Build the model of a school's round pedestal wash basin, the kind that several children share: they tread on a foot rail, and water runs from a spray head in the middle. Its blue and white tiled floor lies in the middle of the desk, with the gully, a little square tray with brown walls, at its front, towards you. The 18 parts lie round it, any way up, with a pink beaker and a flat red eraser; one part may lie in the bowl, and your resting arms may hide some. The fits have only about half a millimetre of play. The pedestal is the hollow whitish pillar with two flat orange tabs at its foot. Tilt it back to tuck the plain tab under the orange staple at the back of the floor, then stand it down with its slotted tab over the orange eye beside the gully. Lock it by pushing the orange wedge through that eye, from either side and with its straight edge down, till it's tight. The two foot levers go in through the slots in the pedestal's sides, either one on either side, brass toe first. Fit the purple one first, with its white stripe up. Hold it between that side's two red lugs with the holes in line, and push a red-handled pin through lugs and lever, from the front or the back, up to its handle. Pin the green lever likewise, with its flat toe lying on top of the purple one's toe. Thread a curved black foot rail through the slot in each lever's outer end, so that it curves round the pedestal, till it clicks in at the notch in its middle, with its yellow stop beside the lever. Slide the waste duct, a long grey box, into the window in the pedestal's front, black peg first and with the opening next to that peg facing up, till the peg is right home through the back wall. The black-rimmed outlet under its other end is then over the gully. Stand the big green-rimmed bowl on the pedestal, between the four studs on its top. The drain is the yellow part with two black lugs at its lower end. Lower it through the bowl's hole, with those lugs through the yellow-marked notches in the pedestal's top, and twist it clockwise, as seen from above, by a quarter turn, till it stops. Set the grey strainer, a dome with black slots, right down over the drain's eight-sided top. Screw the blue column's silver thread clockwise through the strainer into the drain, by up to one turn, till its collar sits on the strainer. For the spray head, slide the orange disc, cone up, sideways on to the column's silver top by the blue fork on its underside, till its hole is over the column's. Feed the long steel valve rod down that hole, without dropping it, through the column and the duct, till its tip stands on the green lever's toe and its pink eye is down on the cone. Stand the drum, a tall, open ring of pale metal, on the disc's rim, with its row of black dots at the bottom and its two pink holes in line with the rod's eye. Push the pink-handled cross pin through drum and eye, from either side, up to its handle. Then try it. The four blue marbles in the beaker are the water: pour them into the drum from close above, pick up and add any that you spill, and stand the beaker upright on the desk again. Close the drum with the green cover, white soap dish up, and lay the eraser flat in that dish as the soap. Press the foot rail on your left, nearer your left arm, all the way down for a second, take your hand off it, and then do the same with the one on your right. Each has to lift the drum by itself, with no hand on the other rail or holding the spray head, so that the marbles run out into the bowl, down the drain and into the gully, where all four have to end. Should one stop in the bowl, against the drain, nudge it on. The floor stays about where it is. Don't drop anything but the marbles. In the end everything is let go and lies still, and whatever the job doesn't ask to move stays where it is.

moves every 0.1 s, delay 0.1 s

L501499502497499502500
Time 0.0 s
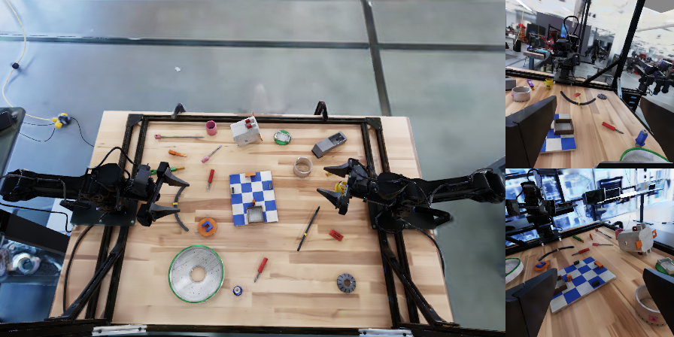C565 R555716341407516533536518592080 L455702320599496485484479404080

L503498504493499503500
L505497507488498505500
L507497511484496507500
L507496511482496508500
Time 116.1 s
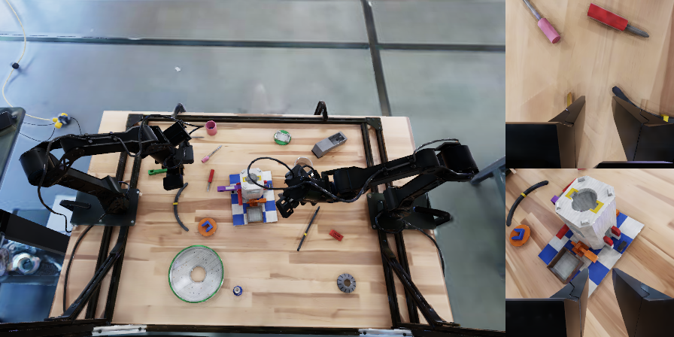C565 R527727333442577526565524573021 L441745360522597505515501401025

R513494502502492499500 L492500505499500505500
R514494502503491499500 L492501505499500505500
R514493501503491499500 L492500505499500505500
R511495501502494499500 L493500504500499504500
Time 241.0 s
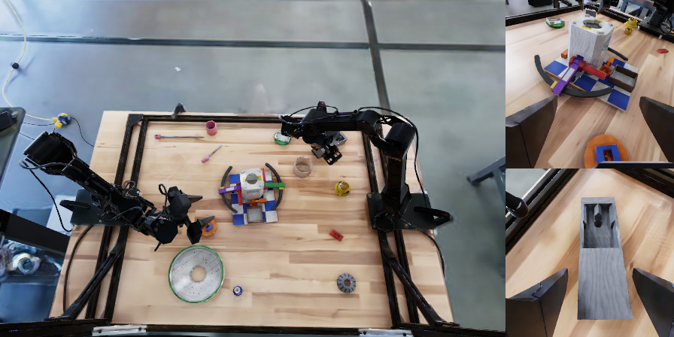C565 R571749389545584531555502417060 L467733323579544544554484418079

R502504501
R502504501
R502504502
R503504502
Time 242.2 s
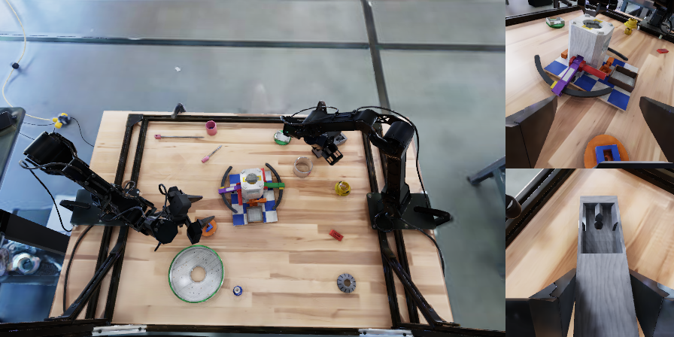C565 R573752390546583531556501417042 L467733323579544544554484418079

R500500500500500500460
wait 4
R500495500
R500490500
R501480497
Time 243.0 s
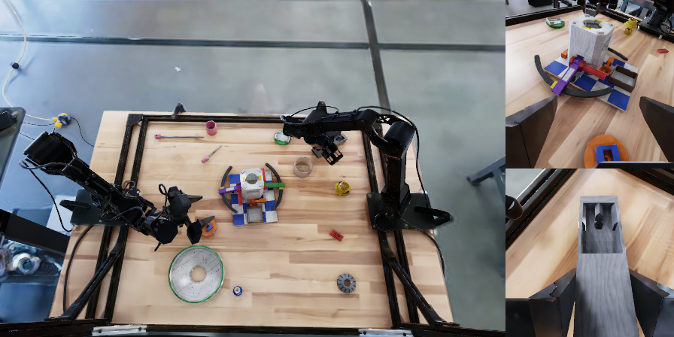C565 R573750390545583531556501417042 L467733323579544544554484418079

R502472494500499500490
R501477490501498500490
R501488487501497500490
R502494486501497499490
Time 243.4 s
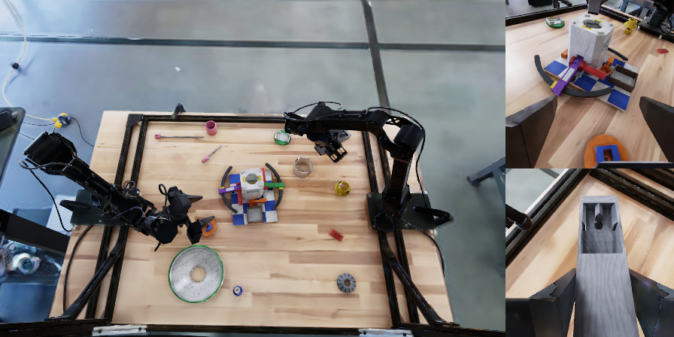C565 R573742386545583533558501418042 L467733323579544544554484418079

R502494487501497500490
R501495487501497500490
R501496485500496499490
R500496485501496499490
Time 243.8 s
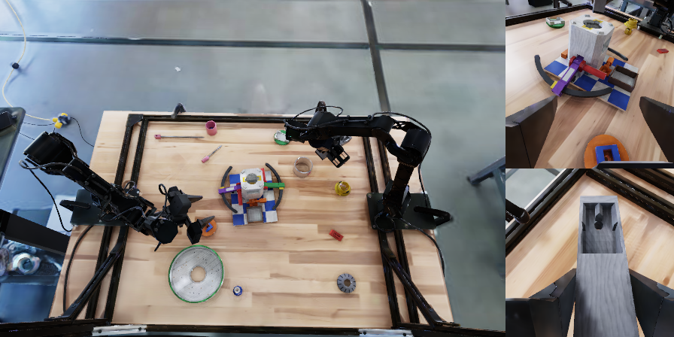C565 R573739381543583536561503421042 L467733324579544544554484418079

R500496486501496500490
R500496486501496500490
R500497491
R499498490501497499490
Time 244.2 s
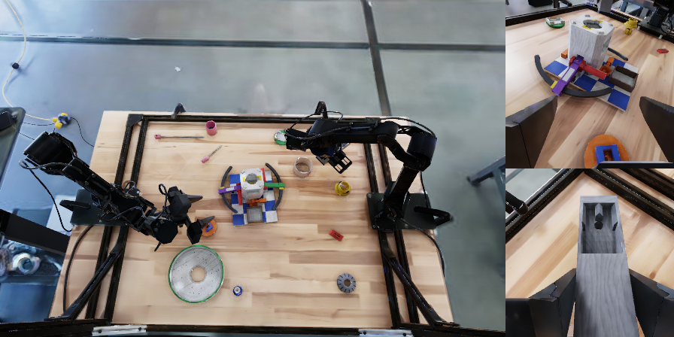C565 R572738376541582540565503424042 L467733324579544544554484418079

R498498488502496499490
R496497485501495499490
R496498486501495499490
R497497486501494499490
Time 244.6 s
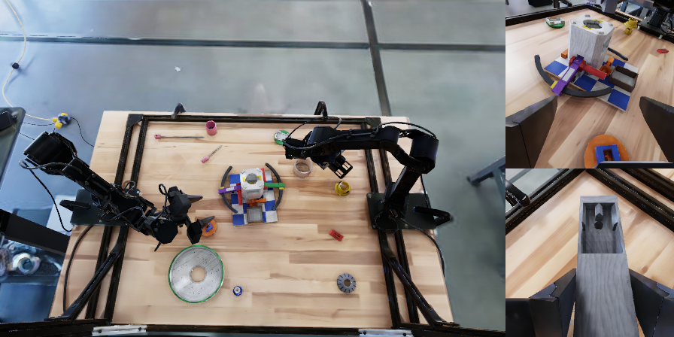C565 R571737371540581543570504428042 L467733324579544544554484418079

R498498487501495499490
R496498487502495499490
R494498487502494499490
R493497487502494499490
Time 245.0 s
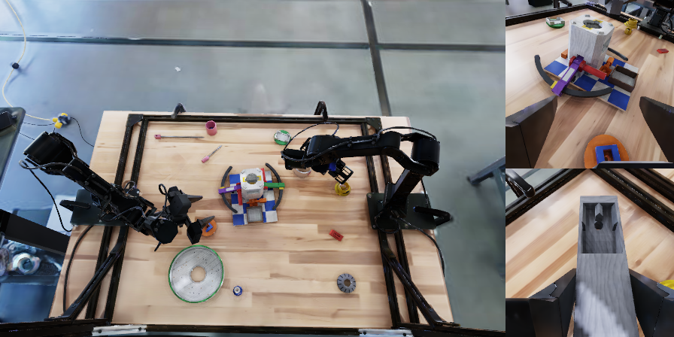C565 R569736366537579549575505434042 L467733324579544544554484418079

R494498487501494499490
R493498487501494499490
R493498488502494499490
R493498488502494499490
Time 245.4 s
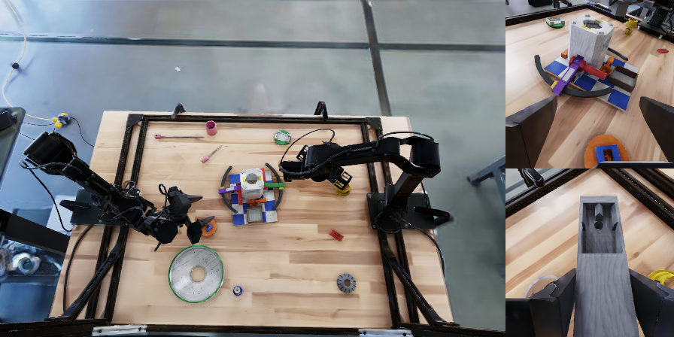C565 R566735361534578553581505441042 L467733324579544544554484418079

R492499488502494499490
R492499488502494499490
R492498488502494499490
R492498488501494499490
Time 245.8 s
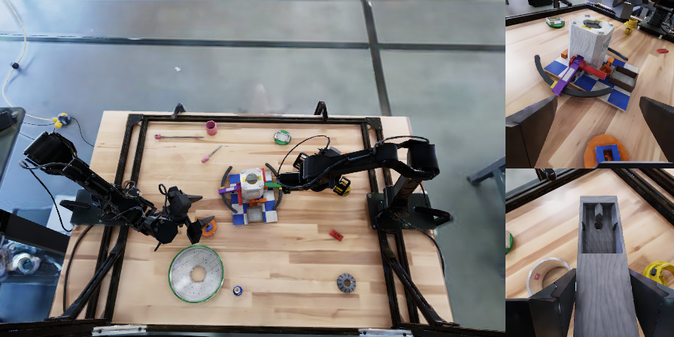C565 R562734356530576558585506448042 L467733324579544544554484418079

R491499488501494499490
R491499488502494499490
R491499488502494499490
R491499488501495499490
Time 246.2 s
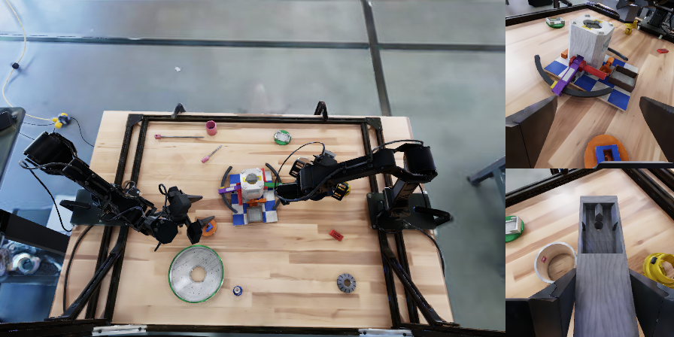C565 R559734352526574562589506456042 L467733324579544544554484418079

R491499488501495499490
R491499489502495499490
R491499489502494499490
R495499493501497500490
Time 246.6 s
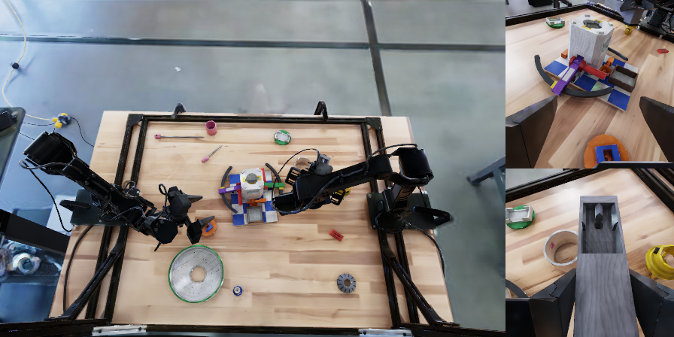C565 R555733347522573565592506462042 L467733324579544544554484418079

R494500493501497500490
R493500491501496499490
R491499488502495499490
R492499488502495499490
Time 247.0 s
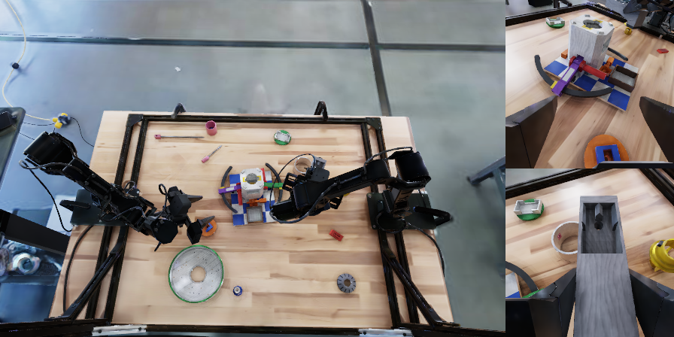C565 R552733344519572567594505468042 L467733324579544544554484418079

R491500488502495500490
R490500488501495499490
R494500493501497499490
R495500493501497499490
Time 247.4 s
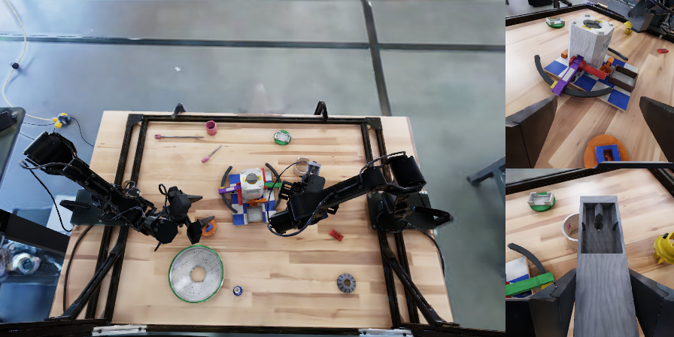C565 R548733340515570569596505473042 L467733324579544544554484418079

R494500491501496500490
R491500488501495500490
R491501488501495499490
R491501488502495499490
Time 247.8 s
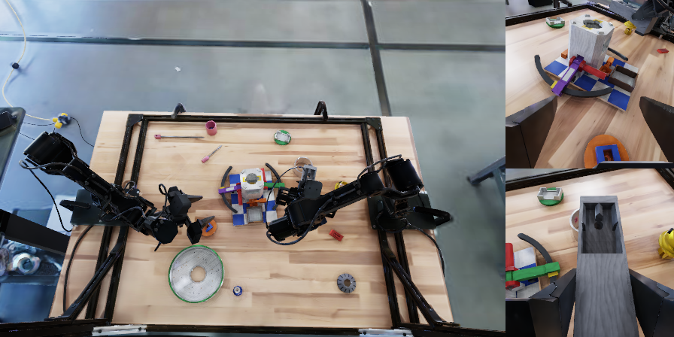C565 R545733336511569571598506479042 L467734324579544544554484418079

R491501488502495499490
R495500493501497500490
R495500493500497500490
R493501491501497499490
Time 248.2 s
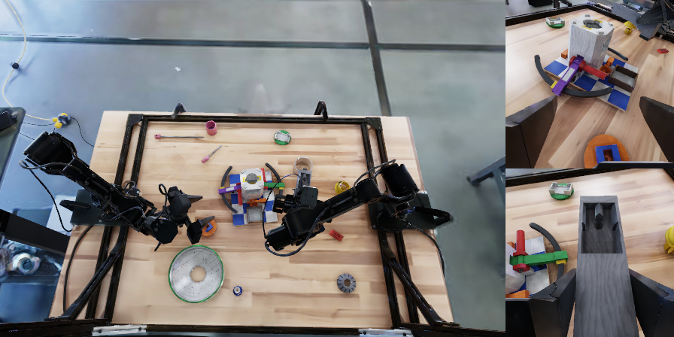C565 R543733333508568573599506484042 L467734324579544544554484418079

R490501487501496500490
R491501488502495500490
R491500488502495500490
R492501488501496499490
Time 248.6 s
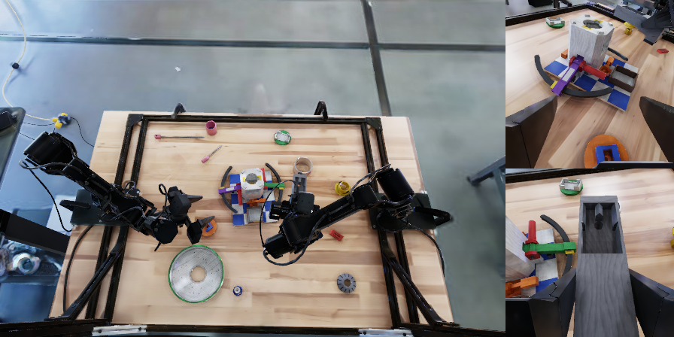C565 R538734328503567575599506490042 L467733323579544544554484418079

R495501493
R495501493501497500490
R493501491501496499490
R491502488501496499490
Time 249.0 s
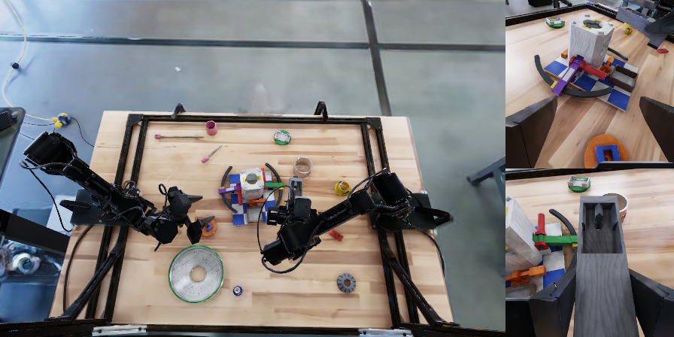C565 R536734324500566575600505495042 L467733323579544544554484418079

R491501488501496500490
R491502488502496500490
R491502488502496500490
R495501493
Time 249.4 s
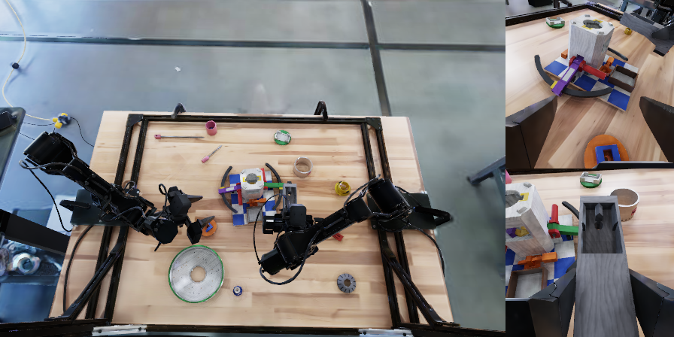C565 R532735320497565576600505500042 L467733323579544544554484418079

R494501494501497499490
R492502492501496499490
R490501489501496500490
R490502488501496500490
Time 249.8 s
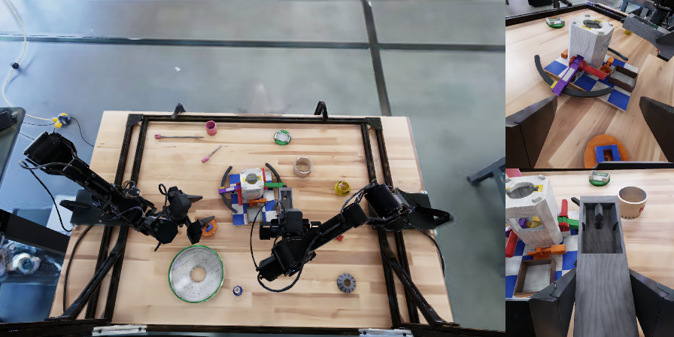C565 R529735316493564577600504505042 L467733323579544544554484418079

R490502489501496499490
R490502490501496499490
R489503490501497499490
R489503490501496499490
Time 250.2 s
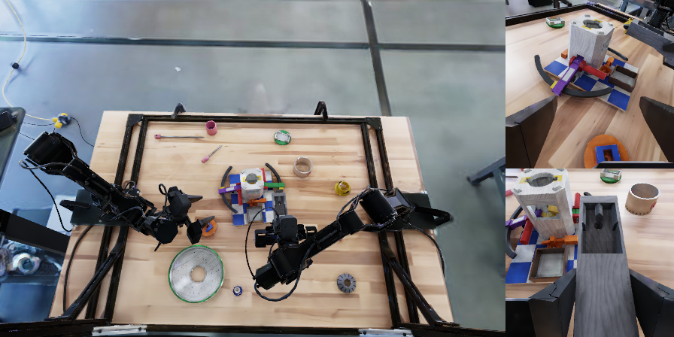C565 R524736312490563577599504510042 L467733323579544544554484418079

R488502491501496500490
R489502491502496500490
R488503491502497499490
R491502494
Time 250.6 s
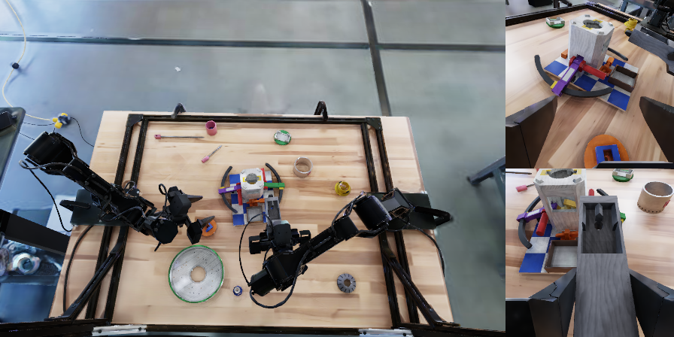C565 R519737309487562578599503515042 L467733323579544544554484418079

R490502495500498499490
R488502496501497500490
R486502495501496500490
R487502496
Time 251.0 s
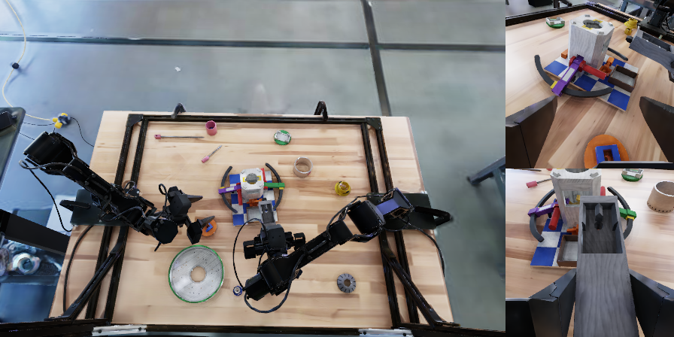C565 R515738307484561578598502519042 L467733323579544544554484418079

R491502498501499499490
R492502500
R492502502501498499490
R491502502
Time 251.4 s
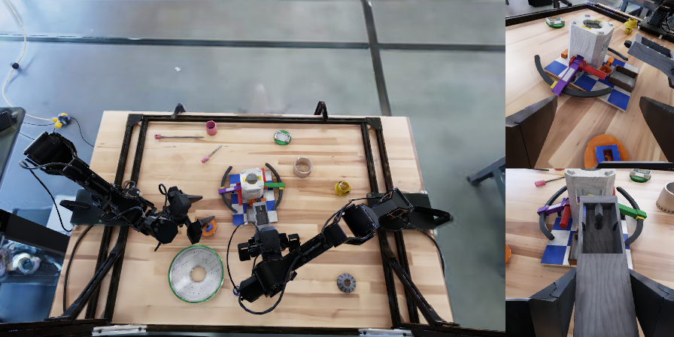C565 R511739307483561578598501520042 L467733323579544544554484418079

R492503502
R495501501
R498502504
R498503505
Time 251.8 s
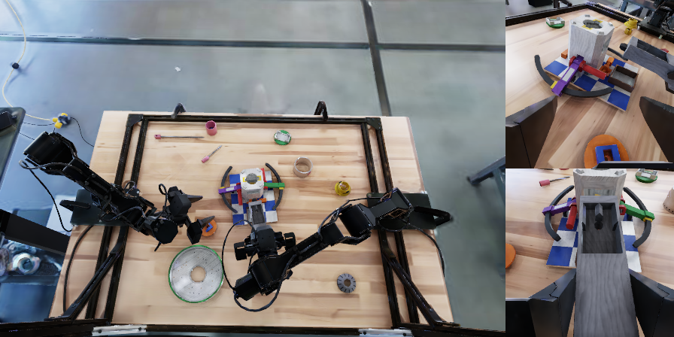C565 R509739308483561578598501521042 L467733323579544544554484418079

R498503506
R499503505
R500503505
R499502503
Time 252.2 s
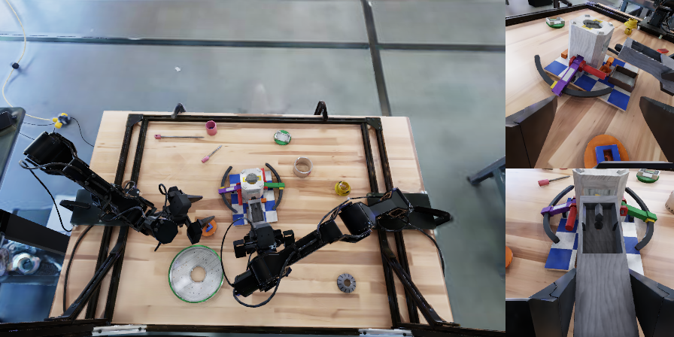C565 R509741310483561578598501521042 L467733323579544544554484418079

R499501503
R500502504
R500503504
R500503504
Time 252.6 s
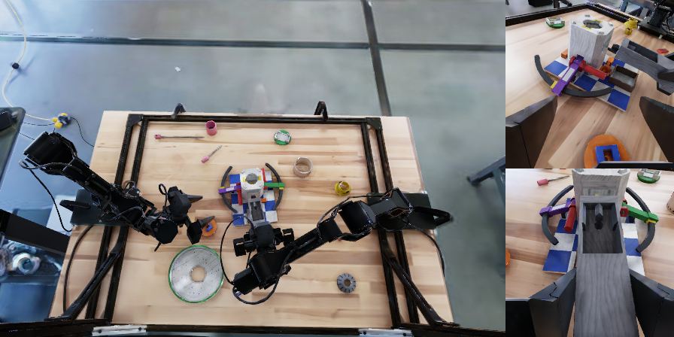C565 R508741311483561578598501521042 L467733323579544544554484418079

R499502504
R499502504
R500502505
R500502505
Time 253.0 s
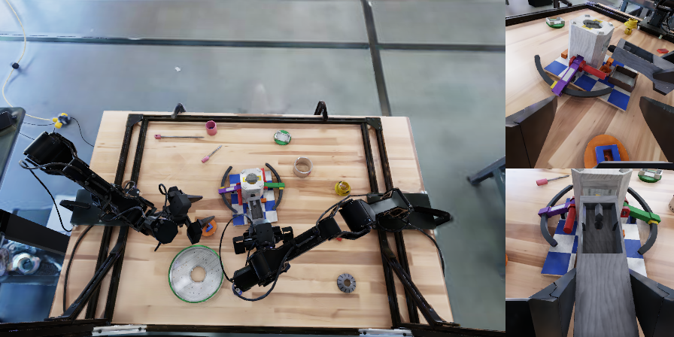C565 R508742313483561578598501521042 L467733323579544544554484418079

R500502504
R500501502
hold
hold
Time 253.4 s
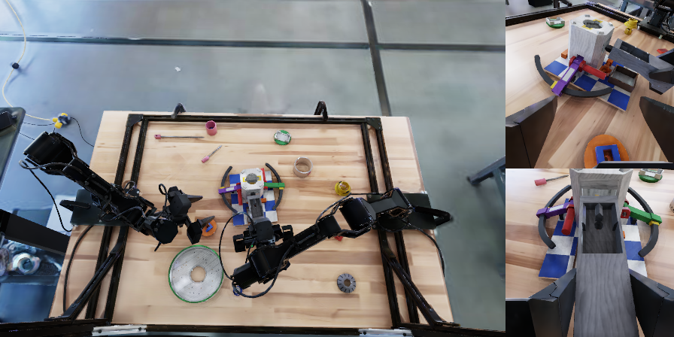C565 R508743314483561578598501521042 L467733323579544544554484418079

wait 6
R499500502
R499500504501499500490
R499500505
R499500504
R499501505
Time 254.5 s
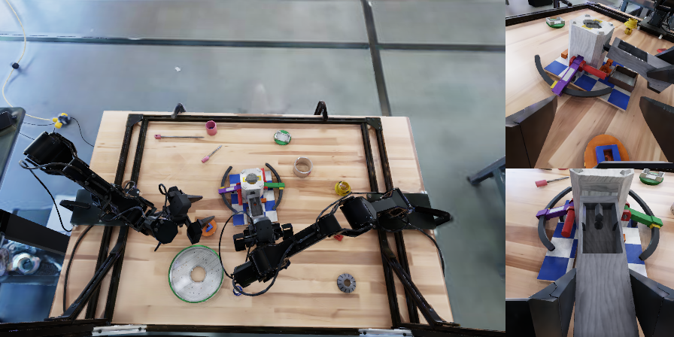C565 R508743315482560578597501522042 L467734324579544544554484418079

R499501505
R499501504
R501501502
R502501501
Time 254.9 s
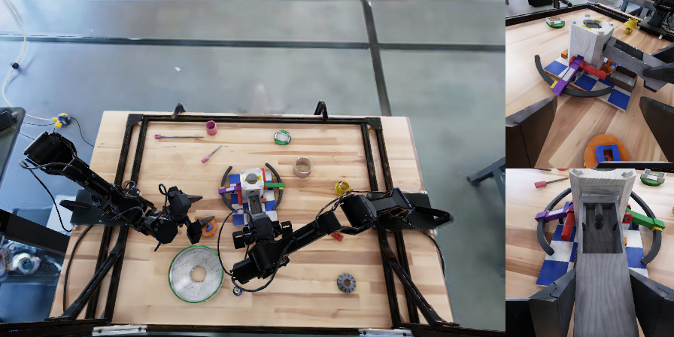C565 R508743317482560578598501522042 L467734324579544544554484418079

R502502501
R502502500
hold
R500500500
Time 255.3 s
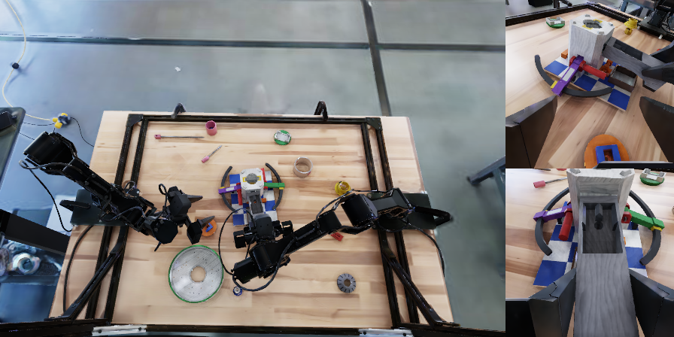C565 R508743317482560578597501522042 L467734324579544544554484418079

R499499501499501499490
R498498503498502499490
R498498503
R499499502498501499490
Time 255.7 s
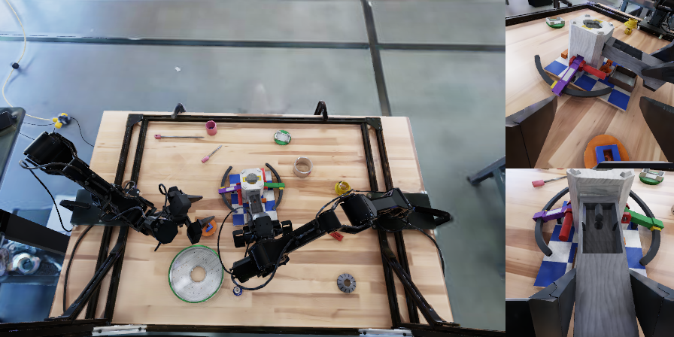C565 R508743318483561577598500521042 L467734324579544544554484418079

R498498502497502499490
R499499501498502499490
R499499501498502499490
R498498502497502499490
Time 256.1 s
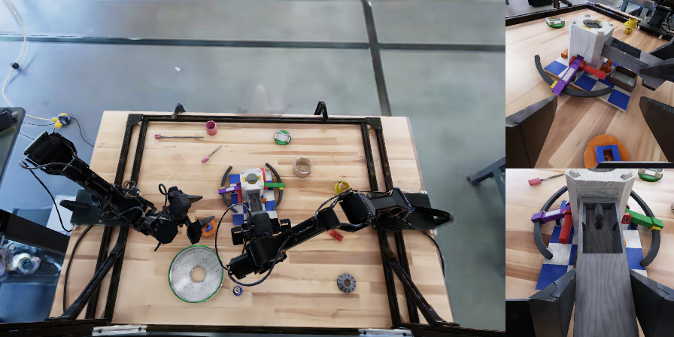C565 R507742318486564576598500519042 L467734324579544544554484418079

R498498501
R498498502498501500490
R498499503498502500490
R498498502497502500490
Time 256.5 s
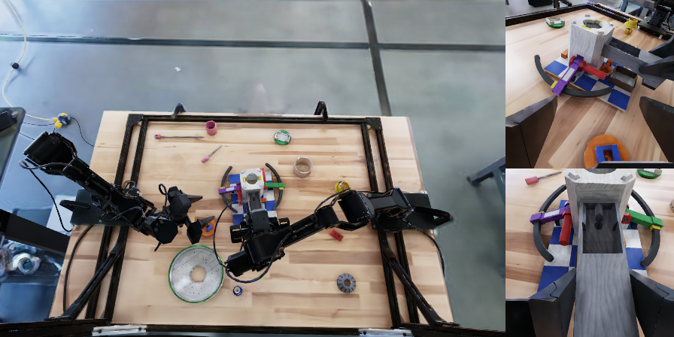C565 R506741319488567573599500516042 L467734324579544544554484418079

R497497502497502499490
R497498503498502499490
R498498503498502499490
R499498503
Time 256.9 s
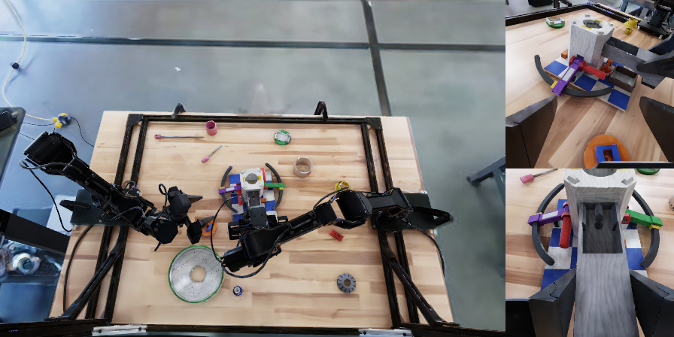C565 R506741320491570571599500513042 L467734324579544544554484418079

hold
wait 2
R499500502
R499500503
R499499504
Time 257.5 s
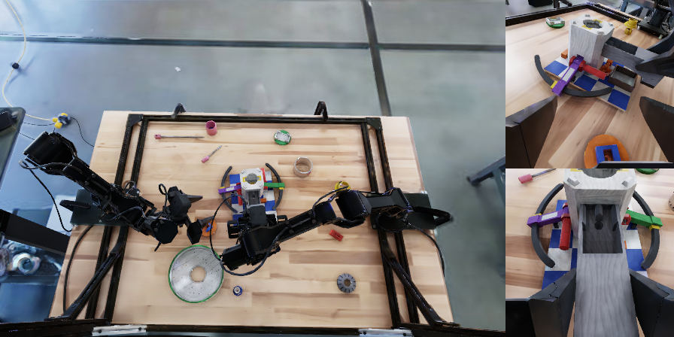C565 R506740320491570571599499513042 L467734324579544544554484418079

R500500505
R500500500
R500500500
hold
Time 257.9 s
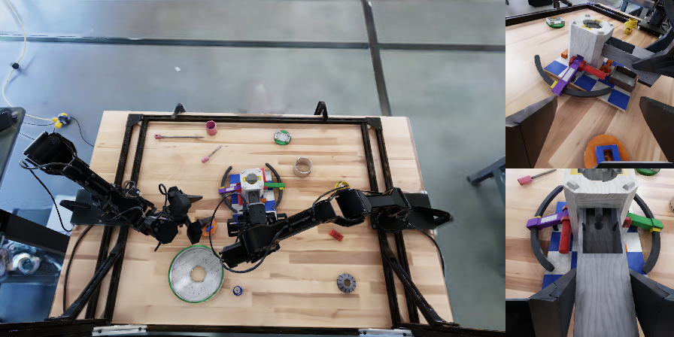C565 R505740321492570571599499512042 L467734324579544544554484418079

hold
hold
R501500501
hold
R502500501
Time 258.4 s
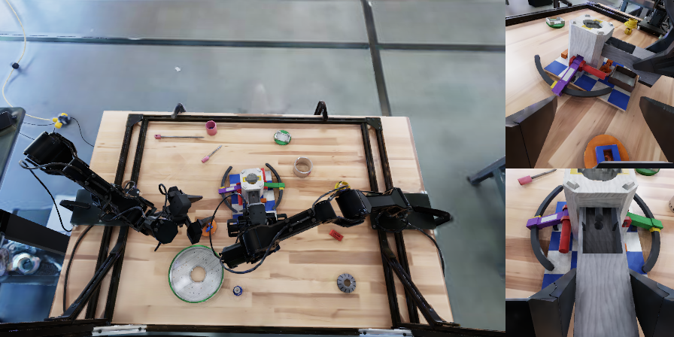C565 R505740321491570571599500512042 L467734324579544544554484418079

R502500501
R501501501
hold
R500501501
